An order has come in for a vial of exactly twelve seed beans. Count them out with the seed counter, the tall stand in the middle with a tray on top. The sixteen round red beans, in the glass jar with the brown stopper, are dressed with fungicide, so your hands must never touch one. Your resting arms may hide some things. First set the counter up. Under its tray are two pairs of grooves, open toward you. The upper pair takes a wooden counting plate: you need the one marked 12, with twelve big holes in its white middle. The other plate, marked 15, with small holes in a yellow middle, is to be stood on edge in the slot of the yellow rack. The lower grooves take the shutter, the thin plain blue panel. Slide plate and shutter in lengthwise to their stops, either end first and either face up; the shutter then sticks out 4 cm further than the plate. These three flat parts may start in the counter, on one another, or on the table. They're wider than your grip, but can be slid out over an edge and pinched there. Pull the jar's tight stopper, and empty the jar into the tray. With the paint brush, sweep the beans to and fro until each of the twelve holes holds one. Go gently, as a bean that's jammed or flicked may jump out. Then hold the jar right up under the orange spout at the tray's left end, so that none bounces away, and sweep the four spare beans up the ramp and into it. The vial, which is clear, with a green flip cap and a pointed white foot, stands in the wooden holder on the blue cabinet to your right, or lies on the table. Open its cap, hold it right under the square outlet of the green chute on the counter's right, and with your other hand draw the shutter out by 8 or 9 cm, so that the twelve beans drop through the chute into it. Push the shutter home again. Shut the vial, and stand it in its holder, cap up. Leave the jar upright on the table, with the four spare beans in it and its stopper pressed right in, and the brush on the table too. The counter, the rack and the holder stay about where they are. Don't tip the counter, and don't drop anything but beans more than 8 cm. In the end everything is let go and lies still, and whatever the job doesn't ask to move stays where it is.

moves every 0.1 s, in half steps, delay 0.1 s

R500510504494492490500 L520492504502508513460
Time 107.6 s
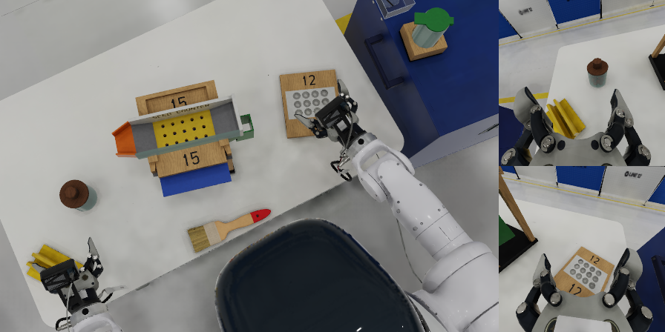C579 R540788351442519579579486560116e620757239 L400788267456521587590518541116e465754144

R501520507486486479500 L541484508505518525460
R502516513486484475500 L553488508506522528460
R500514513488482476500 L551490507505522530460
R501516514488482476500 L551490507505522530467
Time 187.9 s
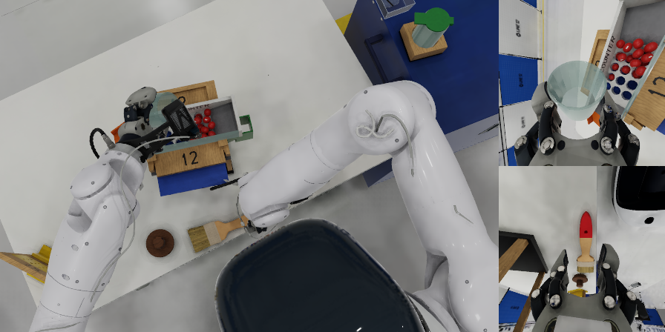C579 R505812284491600497535500406055e556690308 L457745331522557579540569439075e421723207

R495496504
hold
hold
hold
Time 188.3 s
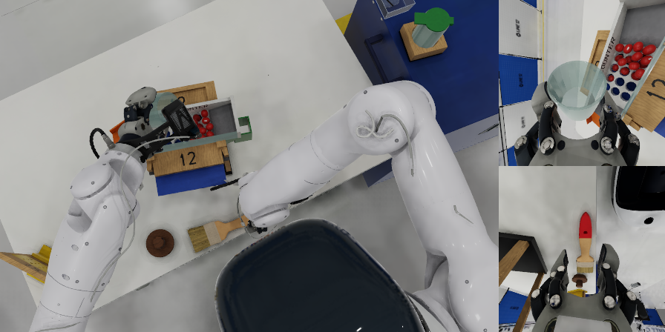C579 R504812284490599497535501406055e556690308 L457745331522557579540569439075e421723207

hold
hold
hold
hold
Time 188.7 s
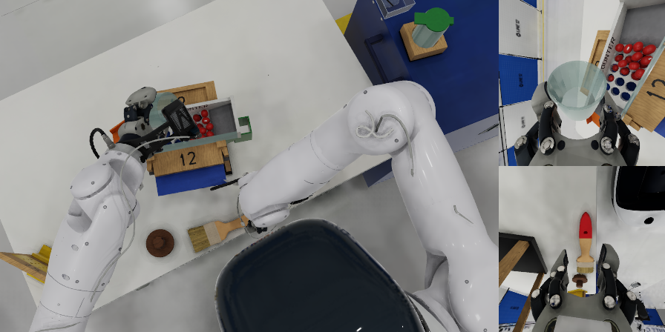C579 R504812284490599497535501406055e555689307 L457745331522557579540569439075e421723207

hold
R502498496506500501500
R503498495512500504500
R505498487512498504500e463472480
R507498490514496503500e457468475
R506504497509496500500
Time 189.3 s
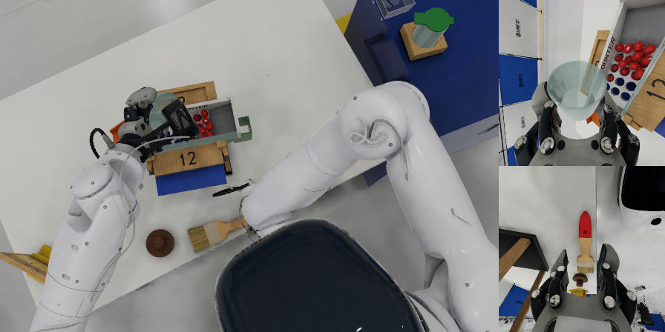C579 R504812283487599507535511407055e552687305 L457745331522557579540569439075e421723207

R502512496
R498514499e469492481
R499514497e461488475
R500512504
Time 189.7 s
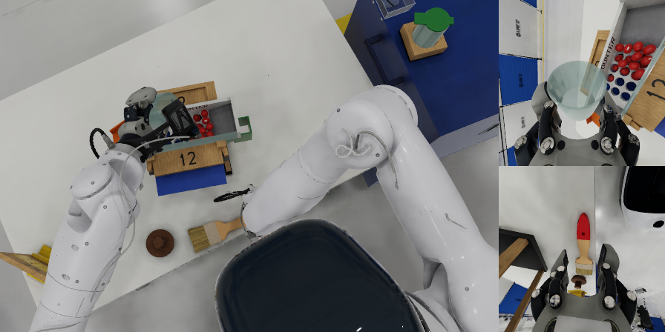C579 R504814282487599507535511407055e547686302 L457745331522557579540569439075e421723207

R501508503
R501504498e482492486
Re482490486
hold
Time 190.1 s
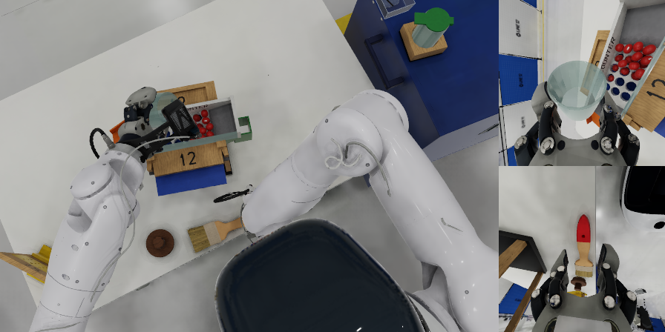C579 R504815283487599507535511407055e543685300 L457745331522557579540569439075e421723207

hold
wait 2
R497510501
R497520501
R500524500e469506477
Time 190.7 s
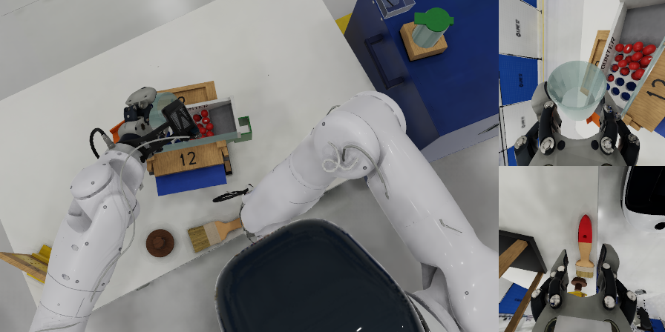C579 R504817283487599507535512407055e541685299 L457745331522557579540569439075e421723207

R503520499e467500473
R502512505
R500512504
R500514500
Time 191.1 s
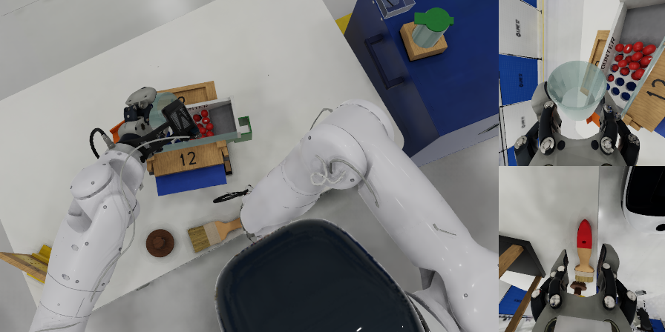C579 R504820283487599507535512407055e538686296 L457745331522557579540569439075e421723207

R501516498e484510487
R500514500e484506487
R500506500
hold
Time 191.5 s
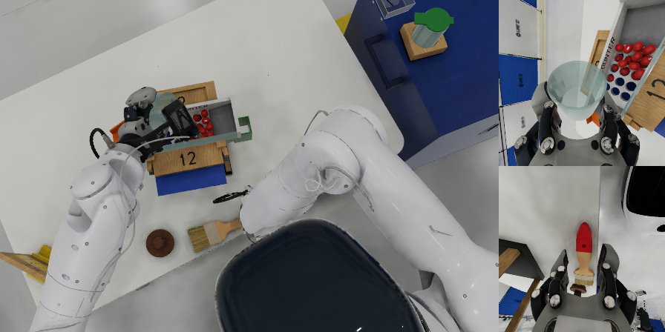C579 R504822283487599507535511407055e536687295 L457745331522557579540569439075e421723207

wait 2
R501502498496500498500
R503504499493500496500
R501504503
hold
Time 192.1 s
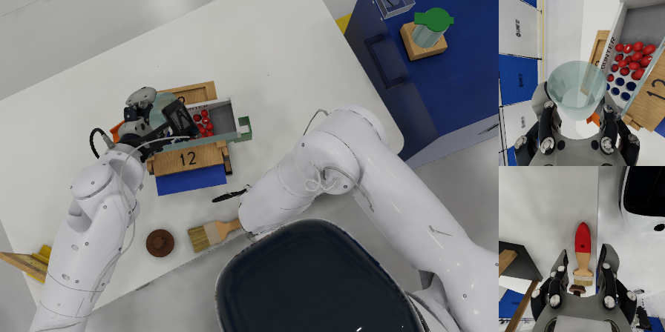C579 R504823283488599505535508407055e536687295 L457745331522557579540569439075e421723207

hold
hold
hold
hold
hold
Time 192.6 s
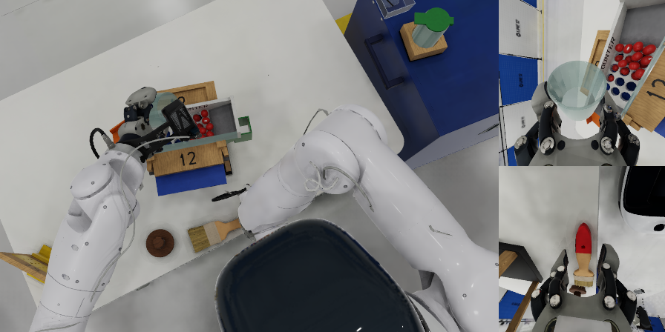C579 R504823283489599504535508407055e536687295 L457745331522557579540569439075e420723206

R502500501498500499460 L474498489499498493490
R500500500498500499460 L450494475498498483490
R499500502500500500460 L430494469497496480490
R500500500500500500475 L429494471498496483490
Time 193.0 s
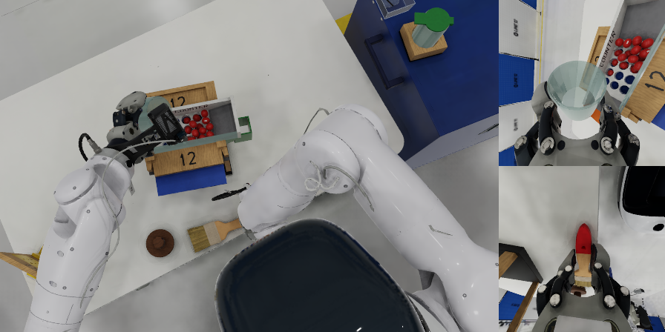C579 R504823283489599504535507407026e536687295 L450744327527556578546564439075e418722201

R500500500500500500475 L432494470498496483490
R500500500500500500475 L432494470497496480490
R509476487506508506490 L430494469497496480490
R521452473512518511490 L429496471497496480490
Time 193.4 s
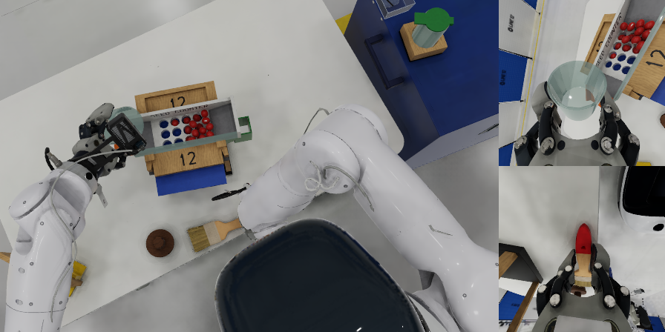C579 R505821283487599507532511406026e538687296 L437743321533553578555556438075e415720194

R521462466500526509490 L431504472496496478490
R515482472487532507490 L431510472495496475490
R510492481487536507490 L436528475495494470490e493488483
R510494476486536506490 L442540481496492469490e497492489
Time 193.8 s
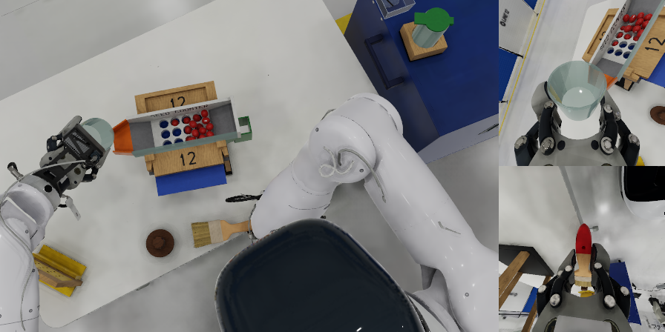C579 R508816278484598507510509401026e543685300 L425744316542548577566543438075e414720190

R509494475485536508490 L456560488495494470490
R509494480486536509490 L471566496496494469490
R512494477485536508490 L487576502495494470490
R512492477485536508490 L497576505495496470490
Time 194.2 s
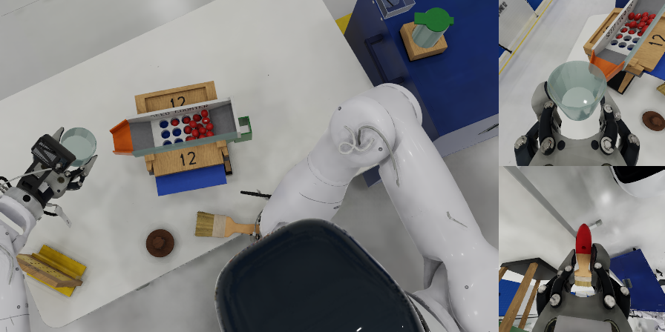C579 R511815274480598502484499401026e552689306 L419756315548540578576526441074e416722192

R511492479485536508490 L502574508496496473490e516518534
R510492478485536508490 L502574510498496474490e516516538
R510490481485536508490 L502574510497496476490
R509488482485534508490 L503574511495496475490
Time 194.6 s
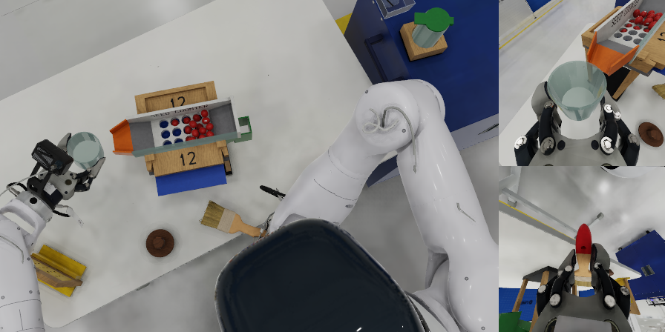C579 R513814270475597498459487410026e563694310 L420770317553531579581510442074e420727199

R508486484486536506490 L521558511496496478490
R508484486486536506490 L536546513498496483490
R507478488485536508490 L550516513500498491490
R508476493485536508490 L553496510
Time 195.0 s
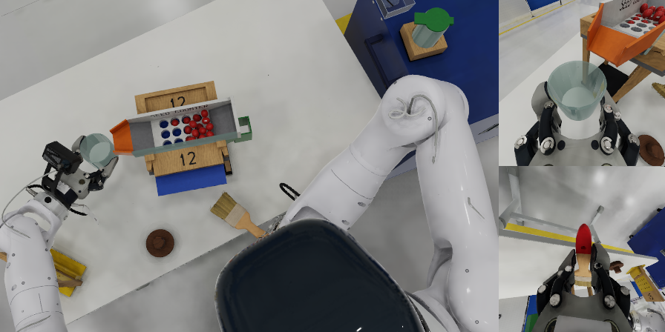C579 R515810268470595495438477425026e575698313 L426780320554527580583499444074e424731204

R506470497482534508490 L536486505e487488486
R507464499482534508490 L513492500e488482498
R504452509482534508490
R501444514480534508490
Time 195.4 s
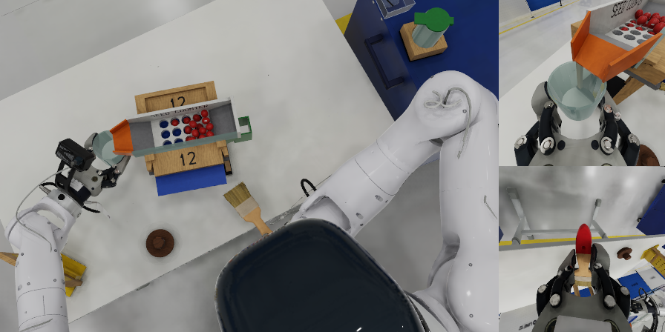C579 R517804267464593491423465446026e589699313 L430779320554526580583499444074e423730202

R498436526482530508490
R495430531482524508490
R495436531486520506490
R494436533487520507490
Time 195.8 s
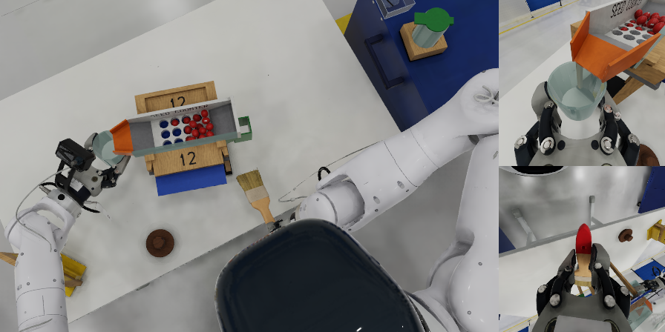C579 R517791272458590486416456467026e603694311 L430778320554526580583499444074e422730202

R496434532486520506490 Le493486505
R496436534487520507490 Le493484505
R495434536487520507490e562494474 L501504498
R497432535485522508490e561498471
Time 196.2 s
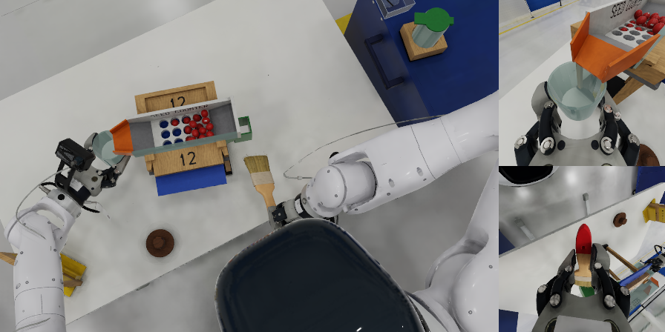C579 R517779278454587483414451484026e615690307 L430778320554526580583500444074e422728203

R496434534486522509490
R496436532486520506490
R496432532486520506490
R496436537487520507490
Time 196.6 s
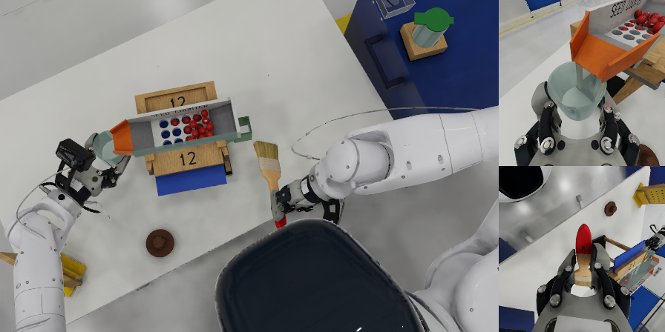C579 R517766284448583480415447503026e624690301 L430778320555526580583499444074e422728203

R496434537487522507490 Le495486504
R498432538486522506490 Le494486506
R496434537487520507490
R495436536487522507490
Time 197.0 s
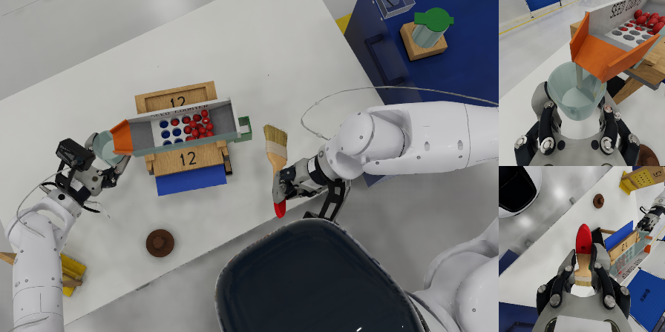C579 R517753290442578478419446522026e630689297 L430778320555526580583500444074e421727203

R494434537485522508490
R495440536487518507490
R489440537486520506490
R484436539480522508490
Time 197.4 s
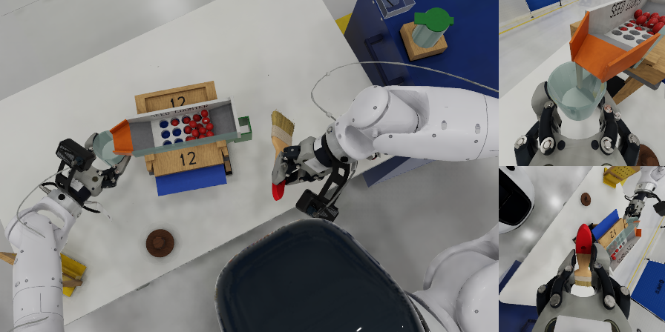C579 R515741296436573478425447540026e633688295 L430778320555526580583499444074e421726203

R487450534486518506490
R482454534486518506490 Le495488504
R474448536477520508490 Le494486506
R480460533486514506490
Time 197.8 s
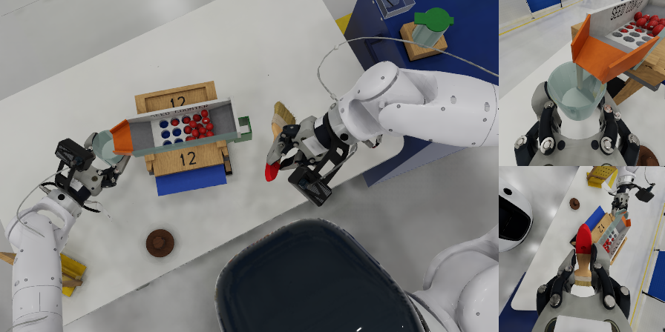C579 R512731302429567476435451558026e632687295 L430778320555526580583500444074e421726204

R476464532484514505490
R465456536475518509490
R475468530486514506490
R473474529486512506490
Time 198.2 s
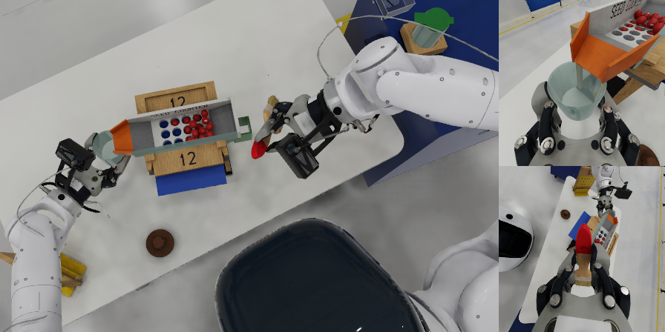C579 R507724308424561476443457570026e628684298 L430778320555526580583499444074e420725204

R460464533475516509490
R452460543470520509490e465474520
R452462543470520509490e463476519
R450462543470520509490
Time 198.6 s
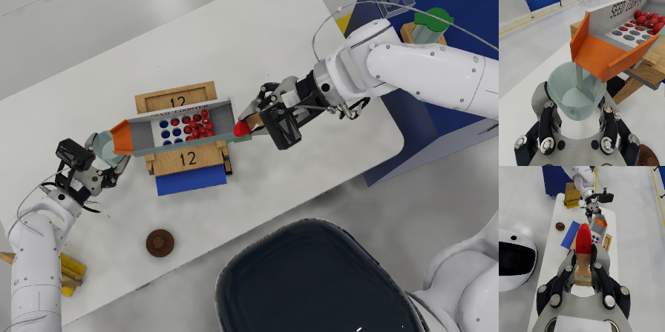C579 R498716315417550474455470584026e623681301 L430778320555526580583499444074e420724204

R451464542470520509490 Le497488505
R471482525484512505490 Le496488507
R471496521485510503490
R463498523479512505490
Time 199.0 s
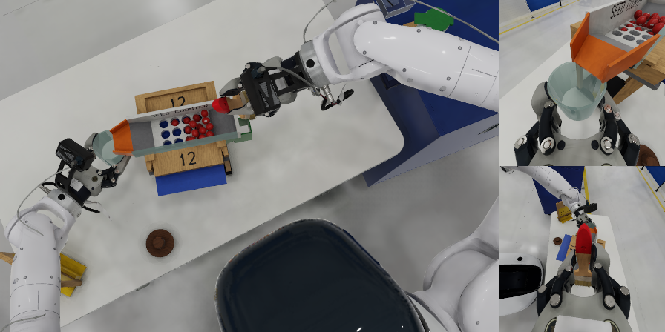C579 R490711321412541475466483592026e617679304 L430778320555526580583500444074e420723205

R465502522482512504490
R471508516485510503490
R476510510487508502490
R482512508490506502490
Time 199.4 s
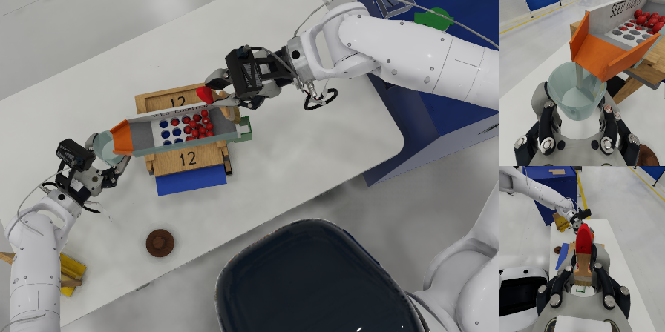C579 R484712324410536477473493596026e612679306 L430778320555526580583499444074e420723205

R485508508493504501490
R485506508493504501490
R486506506495504502490
R487506507495504502490 Le497490505
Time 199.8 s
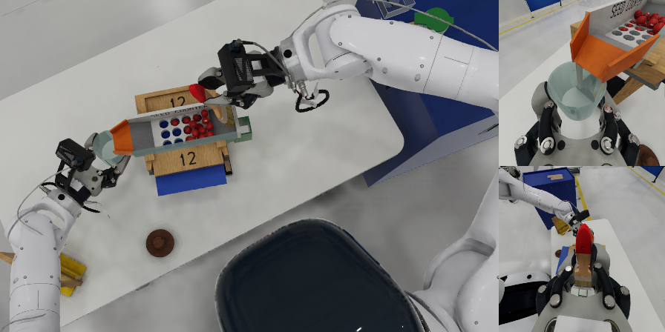C579 R481714326409534478476498597026e610679307 L430778320555526580583499444074e420723205

R487506507493504501490 Le497488505
R491502504
R496502503e501510503
Re502510501
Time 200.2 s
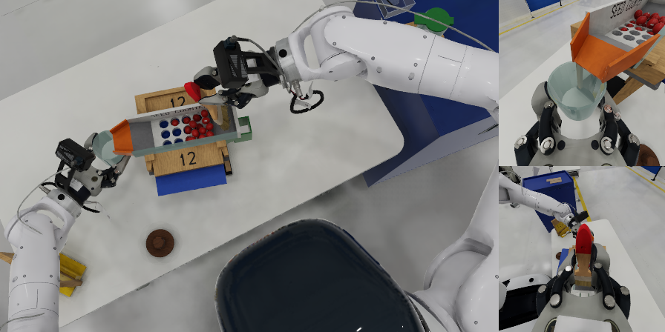C579 R480715326408534478477501597026e608680308 L430778320554526580583500444074e419722205

R500498504
R500496504
hold
hold
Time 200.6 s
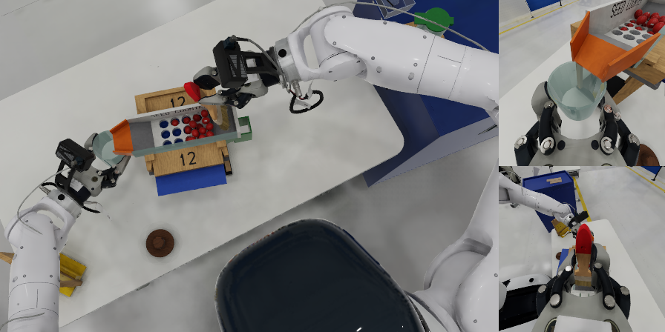C579 R480715326408533478477501597026e608681308 L430778320554526580583499444074e419722205

hold
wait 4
R499526502500498500490
R500550504499496502490
R501556498
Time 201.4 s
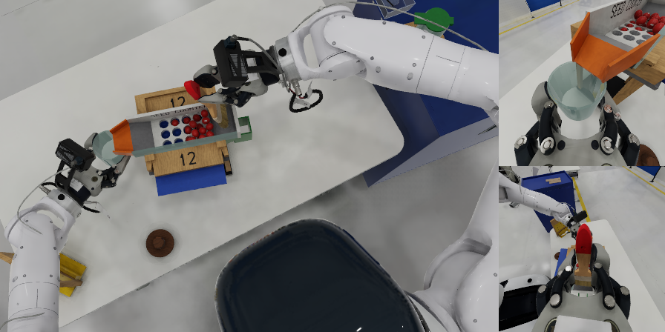C579 R480718327408532478477500597026e608682309 L430778320554526580583500444074e419722205

R501546498
R489526494
R480516494
R477510492
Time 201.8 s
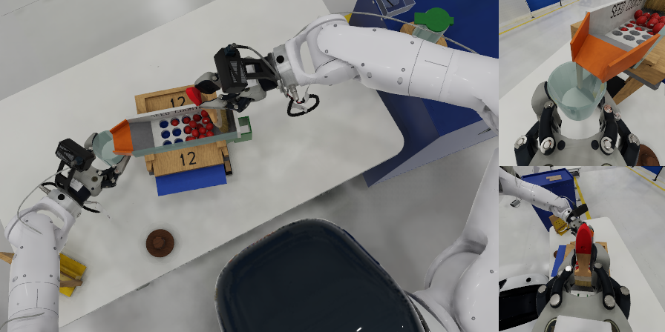C579 R478725327408533477476501597026e605685310 L430778320554526580583500444074e419722205

R479508493
R477508492
R477508492
R491506495498498512490
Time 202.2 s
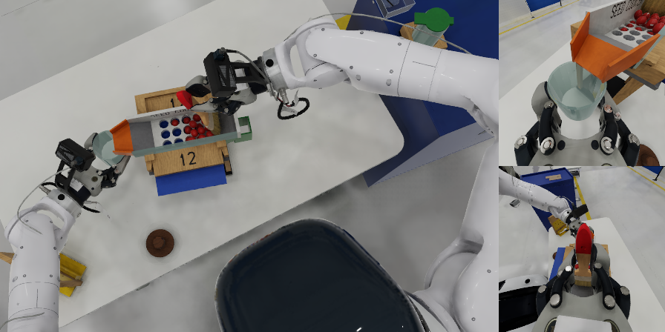C579 R474726326408533477476501597026e603686311 L430778320554526580583500444074e419722205

R505502498495498522490e513540500
R521506502492500528490e524552497
R526500502491500534490
R518504500492500528490
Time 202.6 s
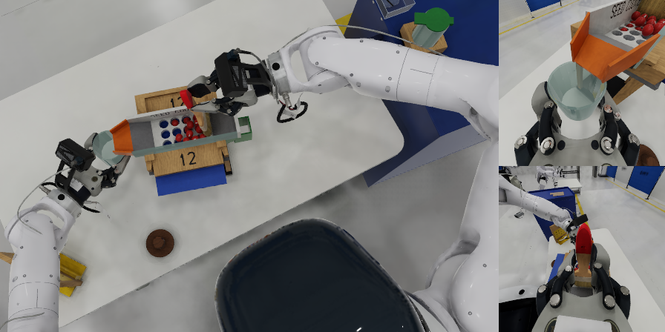C579 R477725327404512476476499597026e604692311 L430778320554526580583500444074e419722205

R505506498494500520490
R490502497497500510490
R480504494
R475498491
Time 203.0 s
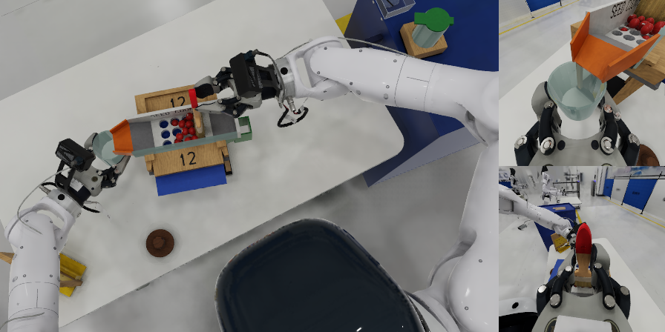C579 R476726327403503476476499597026e604697311 L430778320554526580583500444074e419722205

R475500491
R474500493
R476502494
R477502492
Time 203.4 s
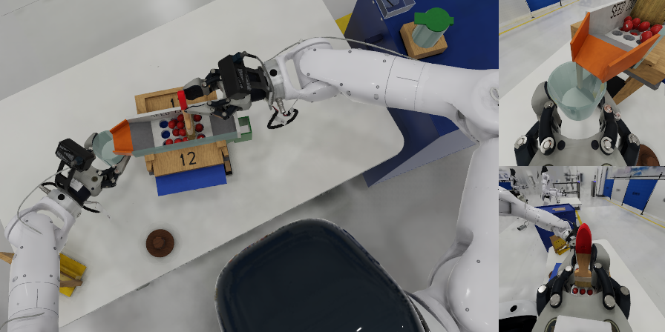C579 R471726326403503476476499597026e600697312 L430778320554526580583500444074e419722205

R475502491
R475500491
R475500491
R475502491
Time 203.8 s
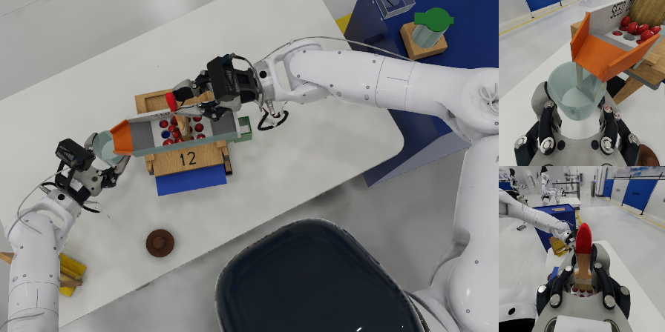C579 R467726325403503476476499597026e596697313 L430778320554526580583500444074e419722205

R475502491
R475502491
R475502491
R478502490e484514500
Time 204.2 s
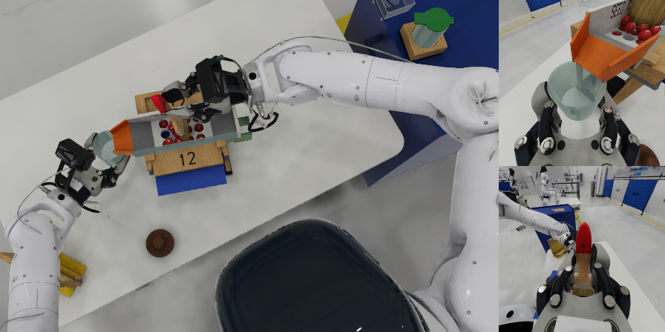C579 R462726324403503476476499597026e593698313 L430778320554526580583500444074e419722205

R481502492e487514500
R485500494
R483500493
R483502493
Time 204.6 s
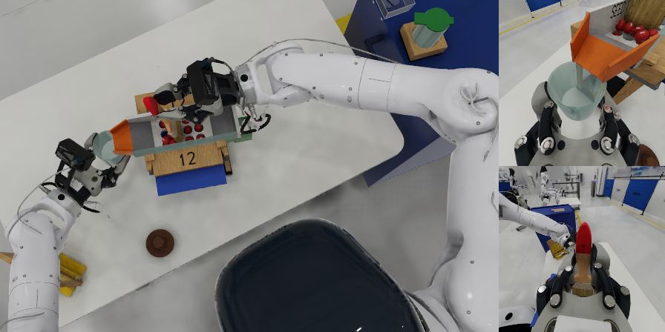C579 R459726324403503476476499597026e590699313 L430778320554526580583500444074e419722205

R483502493
R488502496
R495500497
R497502496
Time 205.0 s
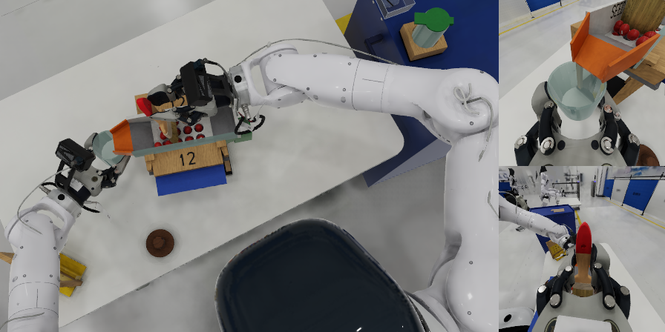C579 R457726323403503476476499597026e588699314 L430778320554526580583500444074e419722205

R498502495
R500500496
R500500496
R500500496
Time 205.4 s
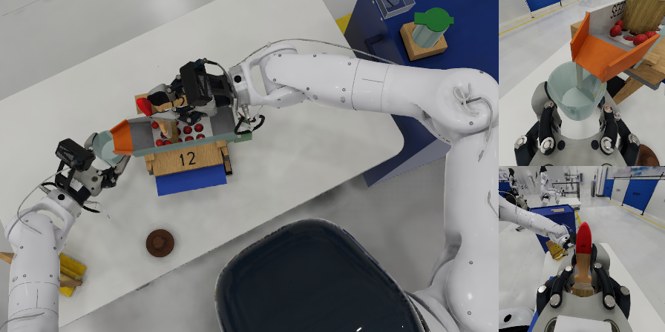C579 R457726323403503476476499597026e588699314 L430778320554526580583500444074e419722205

hold
hold
hold
hold
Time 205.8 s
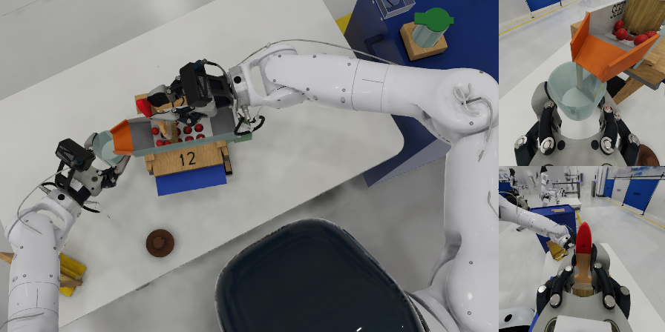C579 R457726323403503476476500597026e588699314 L430778320554526580583500444074e419722205

hold
hold
hold
hold
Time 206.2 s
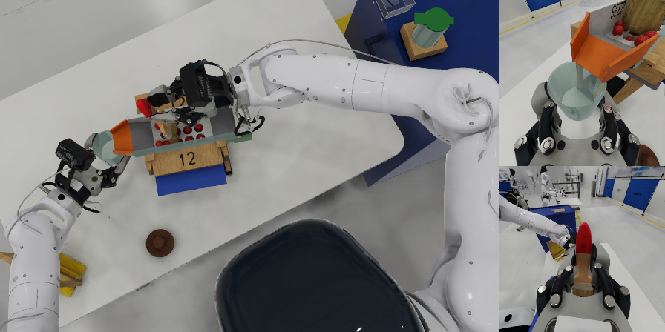C579 R457726323403503476476500597026e589700313 L430778320554526580583500444074e419722205

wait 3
R510500503499502506490
R522500505497504514490
R528504508498506517490
R528504506498508517490
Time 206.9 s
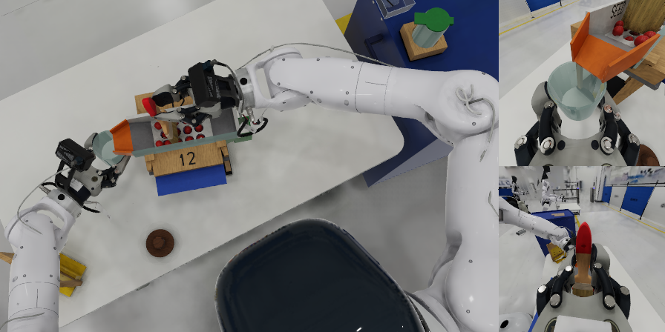C579 R460726324403495478478499598026e591702313 L430778320554526580583500444074e419722205

R527500505498508517490
R528500503496506516490
R527502505496506516490
R527502505498506517490
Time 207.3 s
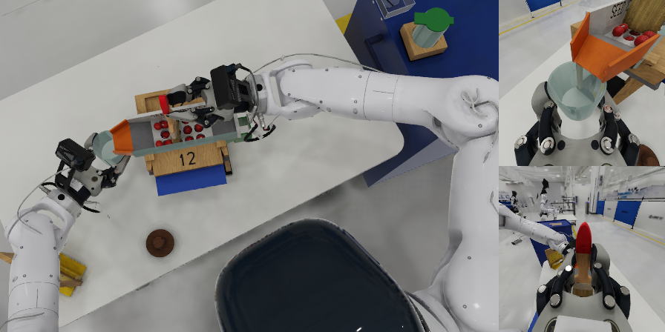C579 R466726324403483483483499599026e595706312 L430778320554526580583500444074e419722205

R510502503499504511490
R491500500
R483496498
R483496498
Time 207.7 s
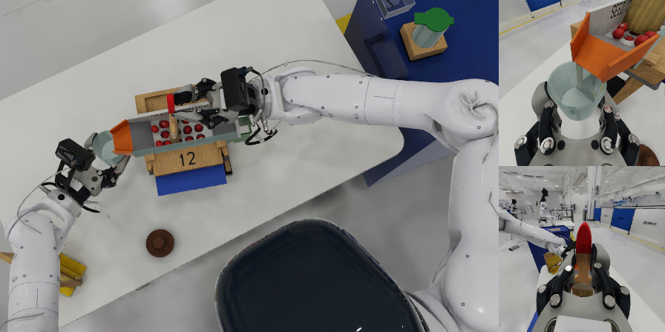C579 R466726324404478484484499599026e595708312 L430778320554526580583500444074e419722205

R483496498
R483496498
R480498499e487512500
R480500499e485514499
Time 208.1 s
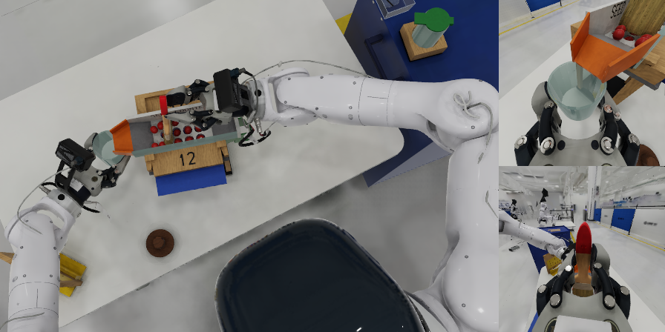C579 R463725324404478485484499599026e592709312 L430778320554526580583500444074e419722205

R480502496
R479502498
R480500499
R483500498
